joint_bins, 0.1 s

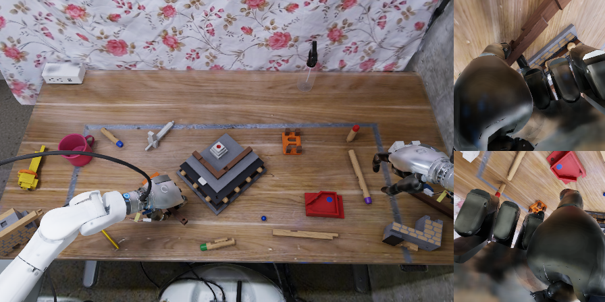R joints -84 -71 41 -109 -6 18 51, 468 -383 272, -3 26 -96, -99 -11 0, 40, tips 0 -147 240, -1 -199 241, 9 -150 145, 31 -152 139, 49 -153 126. L joints 51 57 19 -112 47 -32 -30, 447 154 70, 0 0 -100, 79 -61 0, 12, tips -29 161 222, -30 185 221, -17 159 128, 3 163 122, 21 171 111. Camera 109 -12 1041, 49 1 -87, 2 -100 0

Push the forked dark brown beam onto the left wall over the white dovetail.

128 128 128 128 128 128 128 107 128 128 128 128 128 128 128 128 128 128 128 128 128 128 128 118 122 134 133 129 125 126 0 128 128 128 128 128 128 128 128 128 128 128 128 128 128 128
